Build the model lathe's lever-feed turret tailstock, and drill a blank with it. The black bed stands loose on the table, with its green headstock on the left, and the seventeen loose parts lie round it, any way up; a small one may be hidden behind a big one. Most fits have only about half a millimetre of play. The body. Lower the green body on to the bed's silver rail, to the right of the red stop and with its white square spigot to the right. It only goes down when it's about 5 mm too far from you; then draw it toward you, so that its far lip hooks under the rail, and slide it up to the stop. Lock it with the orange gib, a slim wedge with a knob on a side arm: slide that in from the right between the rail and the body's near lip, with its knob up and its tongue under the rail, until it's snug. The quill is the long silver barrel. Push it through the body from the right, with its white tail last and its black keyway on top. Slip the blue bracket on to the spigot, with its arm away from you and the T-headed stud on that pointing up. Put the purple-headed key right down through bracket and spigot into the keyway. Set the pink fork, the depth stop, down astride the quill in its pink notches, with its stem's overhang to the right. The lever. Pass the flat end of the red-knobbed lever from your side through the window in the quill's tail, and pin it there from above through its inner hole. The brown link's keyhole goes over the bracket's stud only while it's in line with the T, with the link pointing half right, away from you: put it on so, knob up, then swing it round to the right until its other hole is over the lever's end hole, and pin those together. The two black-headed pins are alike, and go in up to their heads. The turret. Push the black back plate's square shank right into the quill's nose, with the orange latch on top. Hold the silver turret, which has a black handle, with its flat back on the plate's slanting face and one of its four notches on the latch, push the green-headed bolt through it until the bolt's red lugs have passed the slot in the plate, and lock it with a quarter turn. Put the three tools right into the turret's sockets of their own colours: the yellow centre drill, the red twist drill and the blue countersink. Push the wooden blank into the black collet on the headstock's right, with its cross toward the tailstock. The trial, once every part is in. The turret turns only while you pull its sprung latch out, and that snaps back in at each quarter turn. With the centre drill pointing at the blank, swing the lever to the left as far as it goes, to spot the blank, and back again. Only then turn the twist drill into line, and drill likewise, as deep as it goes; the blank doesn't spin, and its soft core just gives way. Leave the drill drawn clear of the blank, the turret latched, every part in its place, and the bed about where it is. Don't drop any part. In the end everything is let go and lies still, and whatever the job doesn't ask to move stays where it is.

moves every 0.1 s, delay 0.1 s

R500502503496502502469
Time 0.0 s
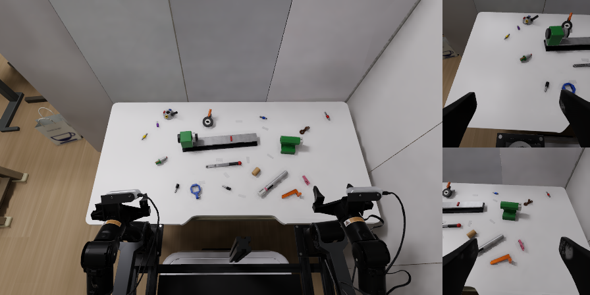C563 R588691311497549587600497505100 L430699305496563577600498507100

R500504506491504503469
R500508512484507507483
R499510516479510509500
R499513522474514513500
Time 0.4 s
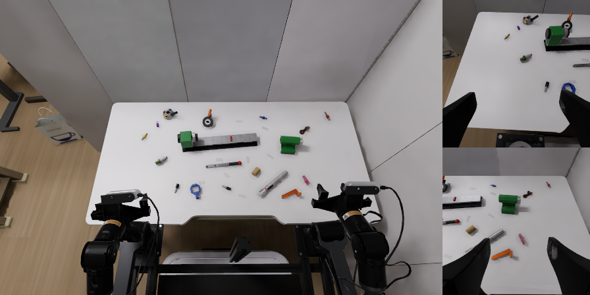C563 R588694313499560580600501500070 L430699305496563577600498507100

R498516527470516516500
R498518531469519519500
R497519533470521520500
R497521536471523521500
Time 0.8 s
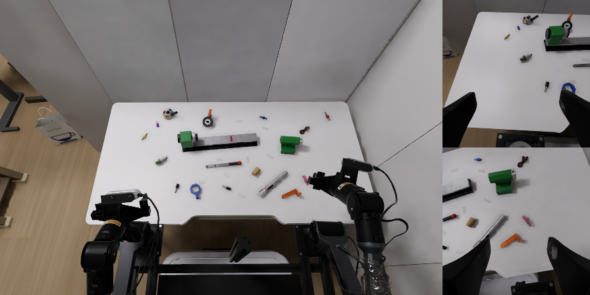C563 R587699321500581559598513483069 L430699305496563577600498507100

R497522537472525521500
R497524540474527521500
R497525542475529520500
R497527545477531520500
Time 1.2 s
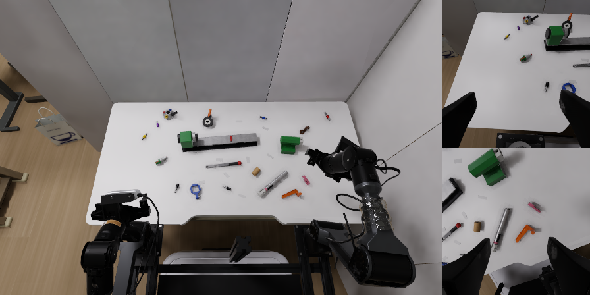C563 R586707335490596526582523448069 L430699305496563577600498507100

R496529547478532519500
R496529550479533519500
R496530553480534519500
R496532555481535518500
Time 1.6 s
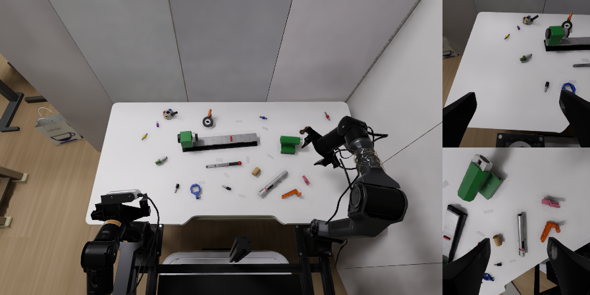C563 R585718352475597507553519417069 L430699305496563577600498507100

R495533556482536518500
R496530551484533516500
R496527546486529515500
R497521537488523512500
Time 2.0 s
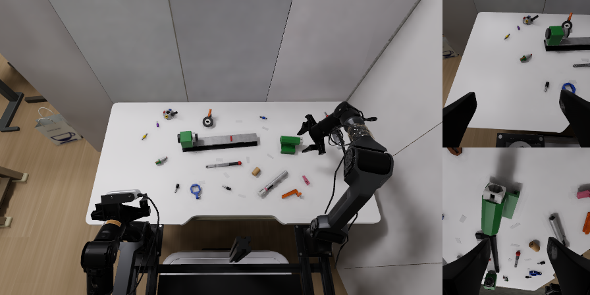C563 R583728368461592501518509402069 L430699305496563577600498507100

R497516530490519510500
R498511520493513507500
R498507514495510505500
R499504507497505503500
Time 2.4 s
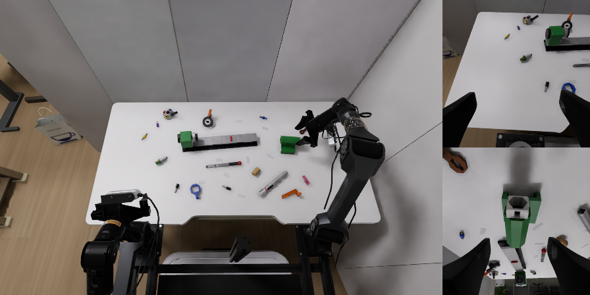C563 R582735380452588502494499400069 L430699305496563577600498507100

R500501503498503502500
hold
hold
hold
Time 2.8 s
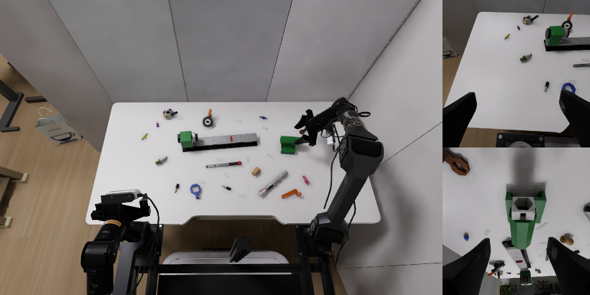C563 R582736382451587502491498400069 L430699305496563577600498507100

R498503498498501502480
R496506497497500502480
R493512496496500502491
R490516495495499502500
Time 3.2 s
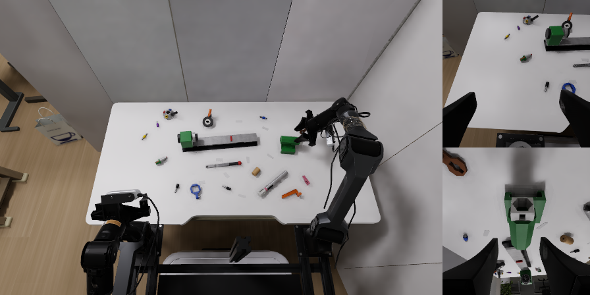C563 R582737382450587501490496401050 L430699305496563577600498507100

R488519496497499501500
R487520497
R488518499
R490516500
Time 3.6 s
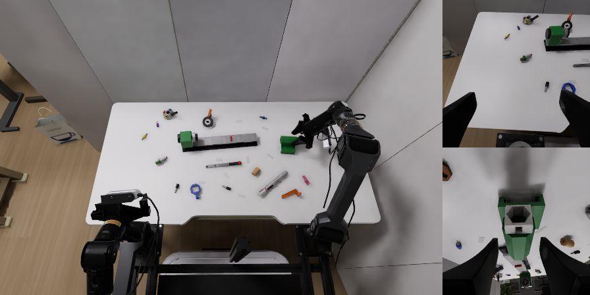C563 R579742381449586499490492401050 L430699305496563577600498507100

R492513499
R493510499
R494506499
R495504499
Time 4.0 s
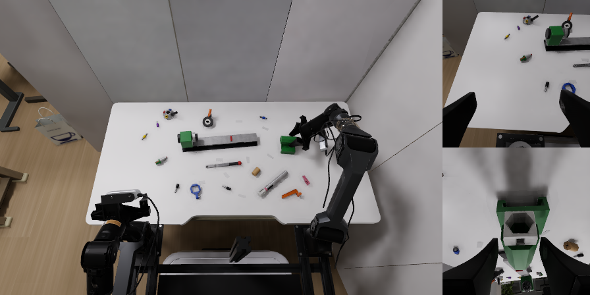C563 R578746381449586499489492401050 L430699305496563577600498507100

R496503498
R497503498
R497503498
R497502499
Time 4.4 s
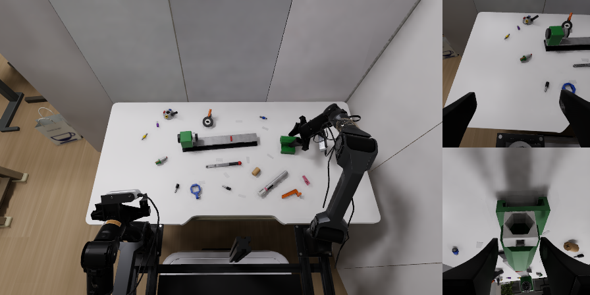C563 R578746381449586499490492401050 L430699305496563577600498507100

R498502499
hold
hold
hold
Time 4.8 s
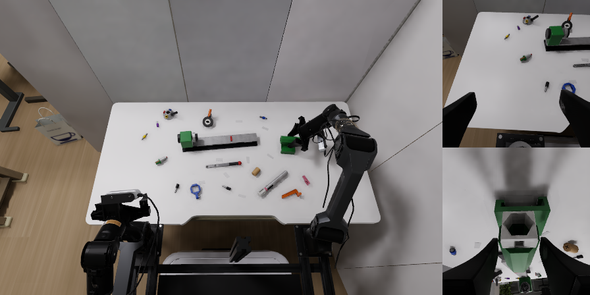C563 R577747380449586498491493401050 L430699305496563577600498507100

hold
R500500500500500500460
R500500500500500500460
R500500500500500500465
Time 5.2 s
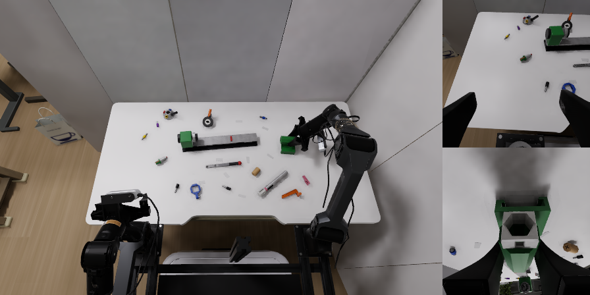C563 R577747380449586498491493401035 L430699305496563577600498507100

R500500500500500500466
R500500500500500500466
R500500500500500500466
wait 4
R499491500
R499482500
R484474503500498500490
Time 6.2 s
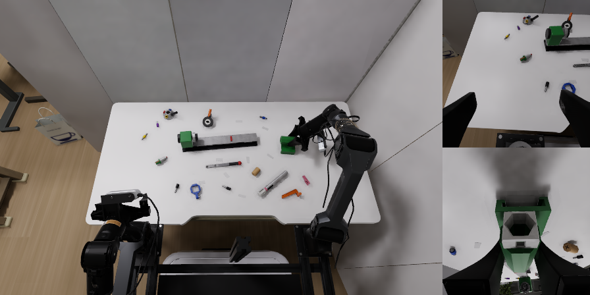C563 R577747380449586498491493401034 L430699305496563577600498507100

R469467505500496500490
R449465509501494499490
R437466511501493499490
R430468511502493500490
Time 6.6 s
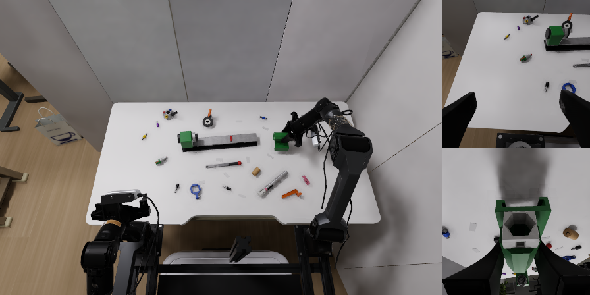C563 R565739382449586496496493400034 L430699305496563577600498507100

R429470511503493500490
R429474511503494501490
R429478511503495501490
R437485510503497501490
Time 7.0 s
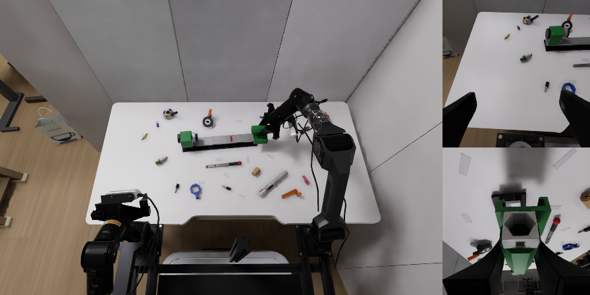C563 R544732386450586495504496400034 L430699305496563577600498507100

R445491509503498501490
R467504506
R485514505
R496515505
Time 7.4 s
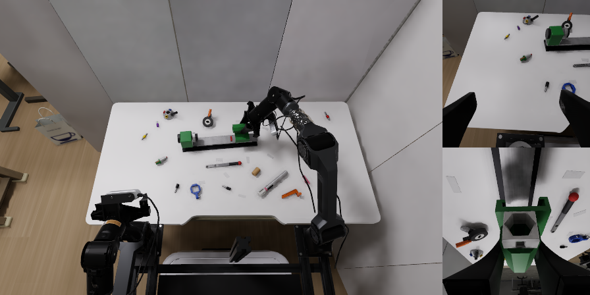C563 R524731387449586493509498400034 L430699305496563577600498507100

R501512506
R501504505
R501498505
R501494504
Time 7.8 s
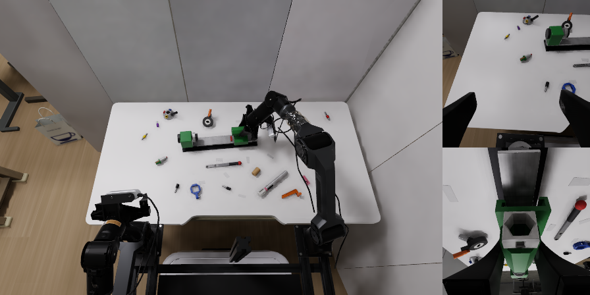C563 R523737387450586494508498400034 L430699305496563577600498507100

R501494504
R501494504
R501494504
R501494504
R501495503
R501495503
R501495503
R501496502
R500497502
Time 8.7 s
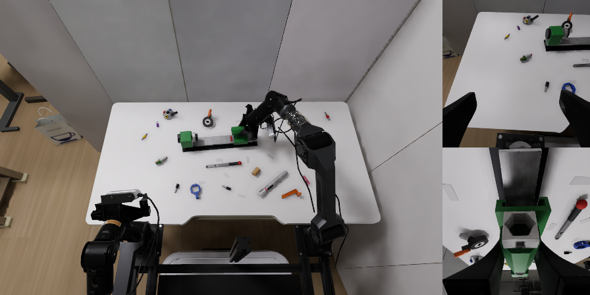C563 R523737388449586495508498400034 L430699305496563577600498507100

R500498501
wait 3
R501501500
R502503501
R502505501
R501508500
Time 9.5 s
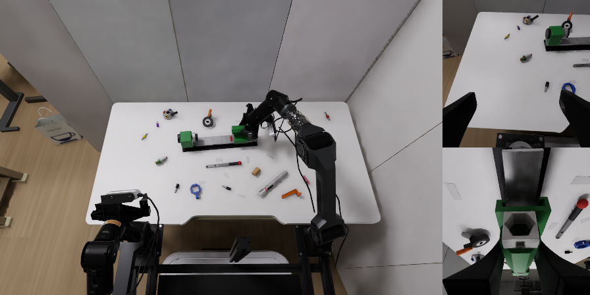C563 R523736388449586495508499400034 L430699305496563577600498507100

R500507499
R500507498
R500507497
R501507497
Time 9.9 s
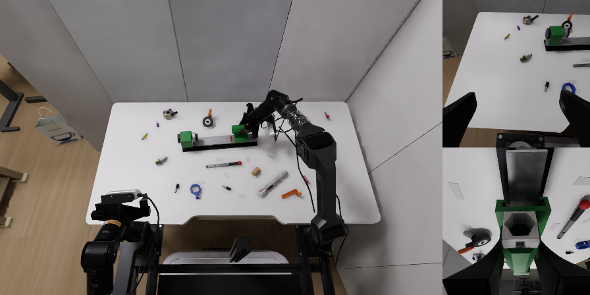C563 R523736389449586497508501400034 L430699305496563577600498507100

R501507497
R500507497
R500507497
R500506497
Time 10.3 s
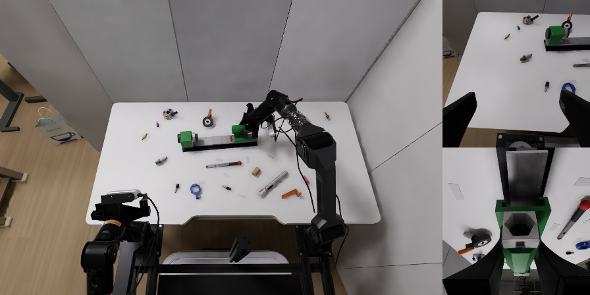C563 R523737389449586497508501400034 L430699305496563577600498507100

R500503498
hold
hold
hold
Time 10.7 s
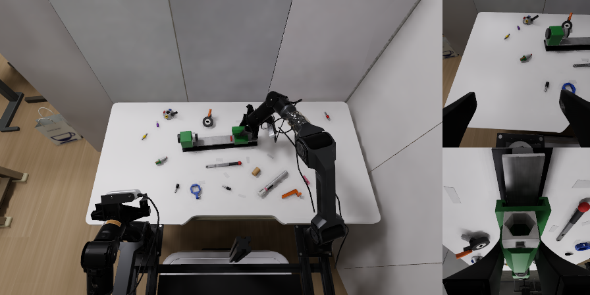C563 R523738388449586495508499400034 L430699305496563577600498507100

R500501500
R500502500
R500503500
R500504500
R500506499
R500508499
R500509499
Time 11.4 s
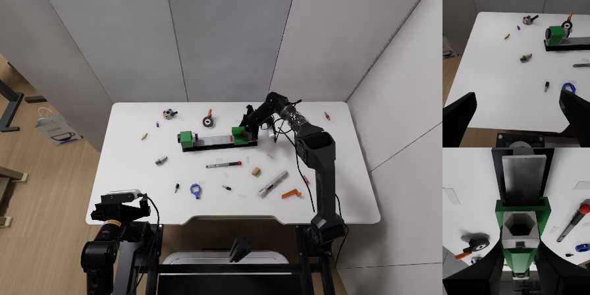C563 R523739388449586496508500400034 L430699305496563577600498507100

R500509500
R500507500
R500505500
R500504500
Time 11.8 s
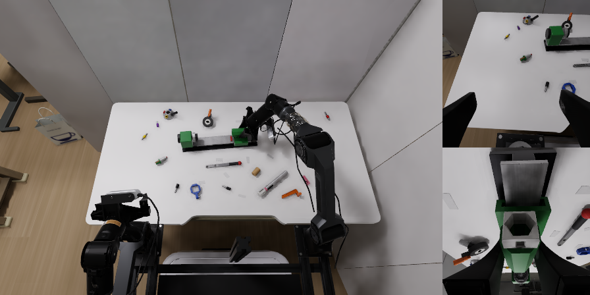C563 R523742388449586495508499400034 L430699305496563577600498507100

R500504500
R500503499
R500502499
R500502499
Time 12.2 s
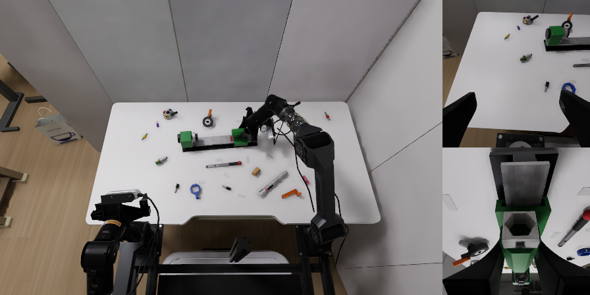C563 R523743388449586496508500400034 L430699305496563577600498507100

R500502499
R500502499
R501502499
R501502499
R501502499
R500502499
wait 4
R501501498499500499508
R501500496
R501500496
R501500496
R502500495
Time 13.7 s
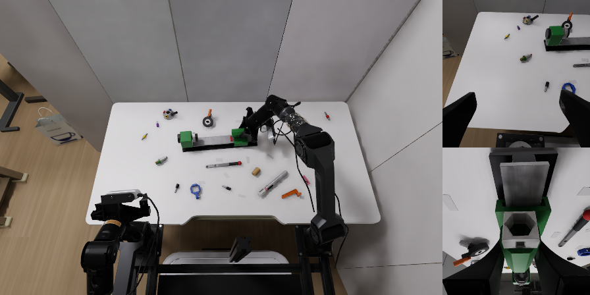C563 R523743388449586496507500400034 L430699305496563577600498507100

R501500494
R501499493
R501499493
R499499494
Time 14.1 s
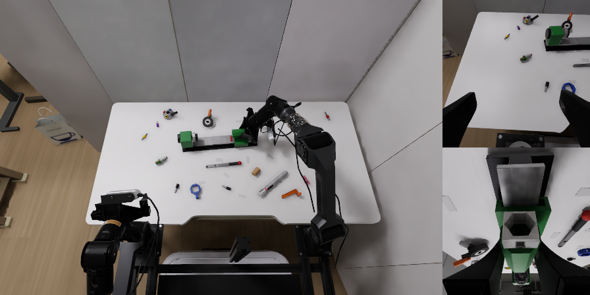C563 R524743387449586497506500400034 L430699305496563577600498507100

R497499495
R496499495
R495499495
R493499495
R493499495
R491499495
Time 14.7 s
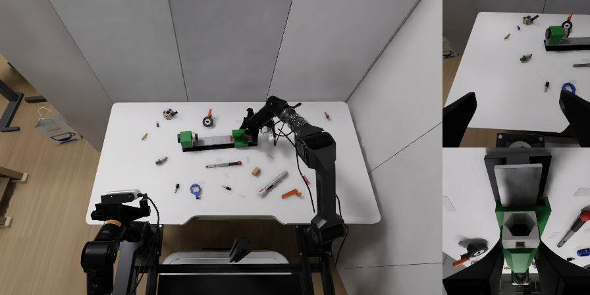C563 R524743387449586497507500400034 L430699305496563577600498507100

R491499495
R491499495
R491499495
R491499495
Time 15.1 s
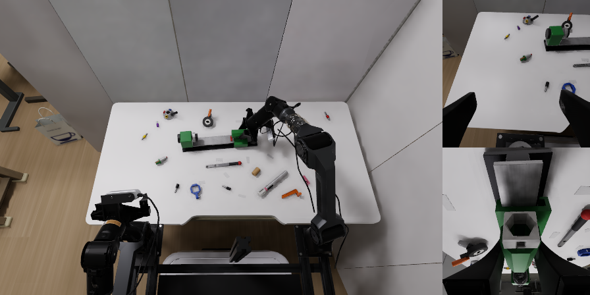C563 R523743387449586497506500400034 L430699305496563577600498507100

R492499495
R493499495
R493499496
R493499495
R494499496
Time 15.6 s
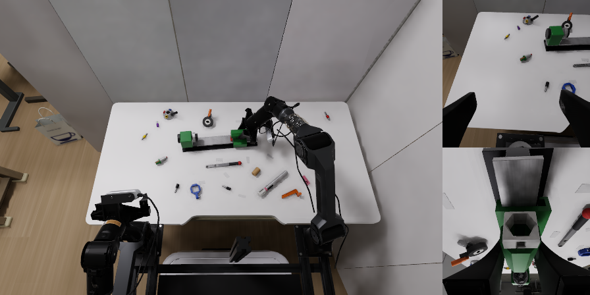C563 R522743387449586497506501400034 L430699305496563577600498507100

R497499496
R498499497
R498499497
R498499497
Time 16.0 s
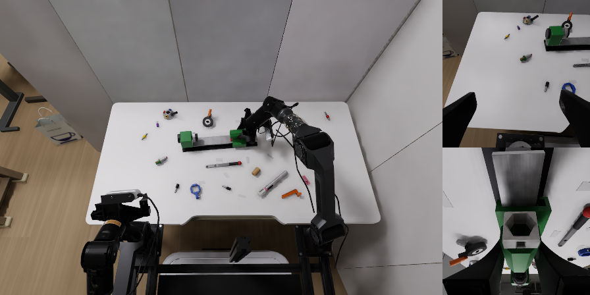C563 R521743387450586497507500400034 L430699305496563577600498507100

R498499497
R499499497
R499499497
R499499497
R499499497
R499499497
R499499497
R499499498
R499499498
hold
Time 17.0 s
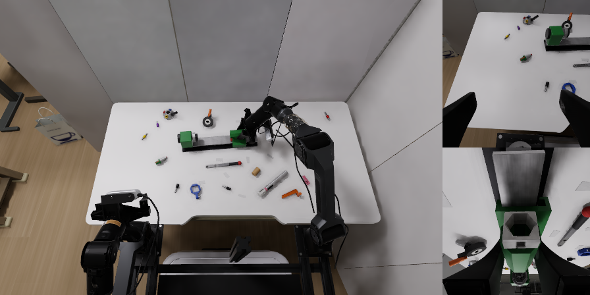C563 R521743387450586496507500400034 L430699305496563577600498507100

hold
hold
hold
R499500500500500500515
R500500500500500500515
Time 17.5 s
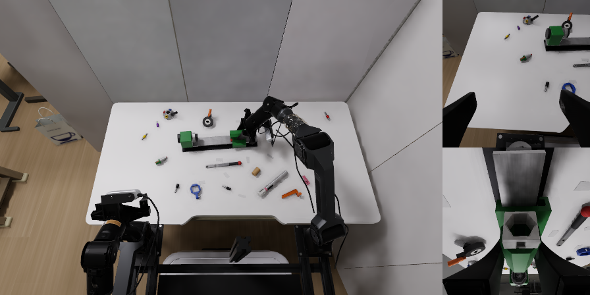C563 R521742386450586495508499400037 L430699305496563577600498507100

R501500503501501500508
R505500508503502500500
R505501508503501500500
R504501507
R504500507
R504500507
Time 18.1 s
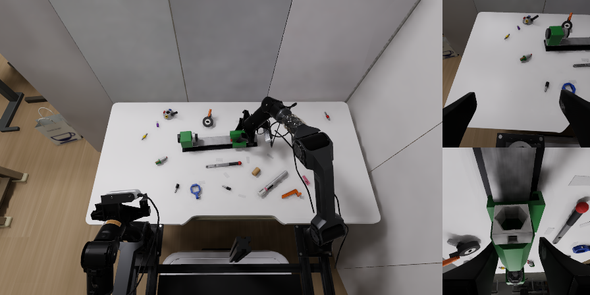C563 R520742384449586493509497400048 L430699305496563577600498507100

R504500506
R503500504
R503500504
R502500503
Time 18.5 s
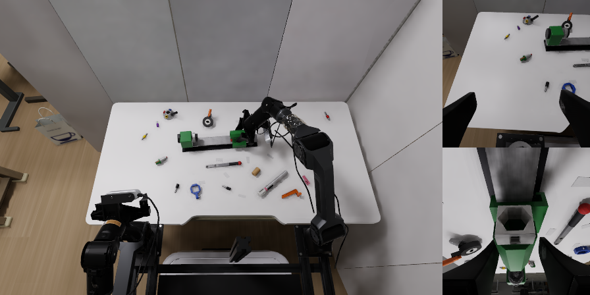C563 R520742385449586494509499400048 L430699305496563577600498507100

R501499502
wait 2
R505492501
R510484501
R518470501
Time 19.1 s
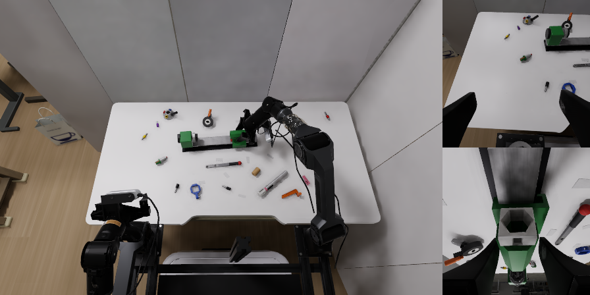C563 R521742386449586495508499400048 L430699305496563577600498507100

R525460499
R534471482505487495500
R540486465510476490500
R542502452513466487500
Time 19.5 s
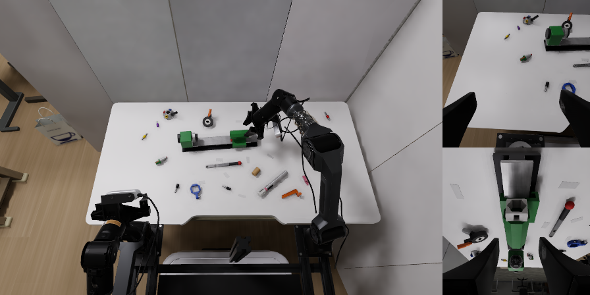C563 R529731384450587496513503401048 L430699305496563577600498507100

R542510448514462486500
R542512451514461488500
R541512454515461489500
R540511455514461490500
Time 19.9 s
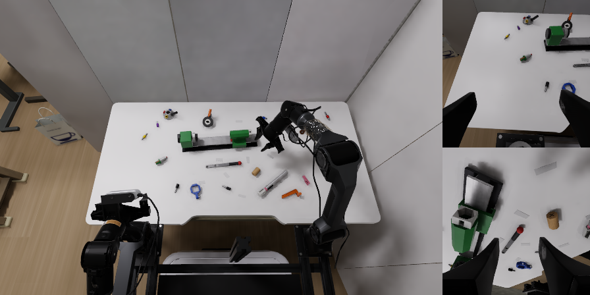C563 R542732368463593491549511413048 L430699305496563577600498507100

R539511456513460490500
R539511456511460490500
R539511456510459491500
R539511456509459491500
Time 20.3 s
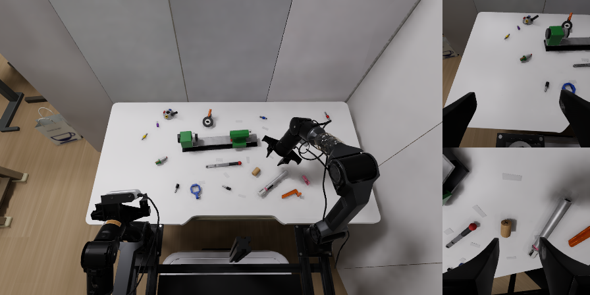C563 R556735351477597491585515450048 L430699305496563577600498507100

R539512456509459491500
R539512456508458492500
R539512455507458492500
R536510459506462493500
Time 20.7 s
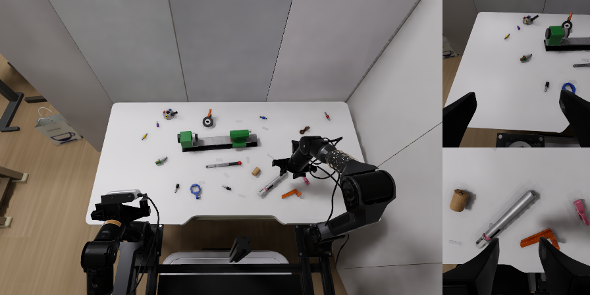C563 R569739336489599493599511494048 L430699305496563577600498507100

R532509463506466493500
R526508471505473494500
R522507476504478495500
R516505483502484496500
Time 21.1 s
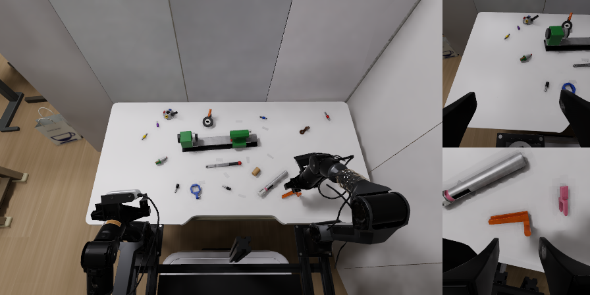C563 R579741324496600497595504530048 L430699305496563577600498507100

R512504488502488497500
R507503493501493498500
R504502497500496499500
R502501498
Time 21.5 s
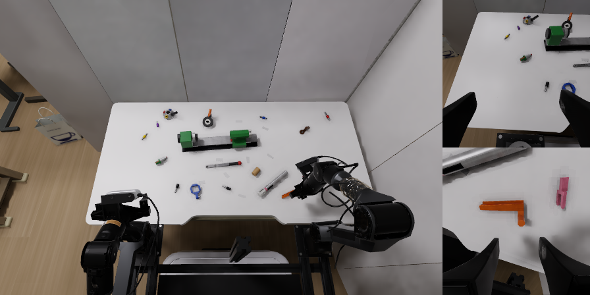C563 R583742320499600498591502541048 L430699305496563577600498507100

R502501499
R501501499
hold
hold
hold
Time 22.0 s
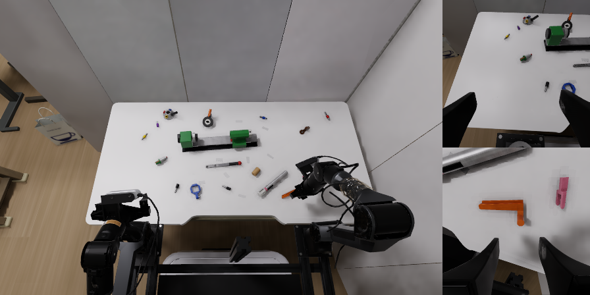C563 R583742320499600498591501541048 L430699305496563577600498507100

hold
hold
R500505500501500500478
R500508501501500500478
